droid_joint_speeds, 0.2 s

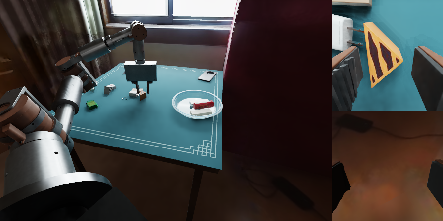R joints -102 78 112 -98 24 45 -11, 652 -465 -364, 73 -1 -69, 1 -100 3, 72. L joints -13 22 -8 -88 -96 109 -75, 594 601 45, 0 0 -100, 65 -76 0, 41. Torso joints 155. Base. Head 41 37. Camera 133 49 439, 61 53 -59, 65 -76 -1

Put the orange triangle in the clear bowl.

[0.00, 0.00, 0.00, 0.00, 0.00, 0.00, 0.00, 0.00, 0.05, -0.03, 0.01, -0.03, 0.01, -0.05, 0.00, 0.57, 0.000, 0.000, 0.000, 0.00, 0.00, 0.00]
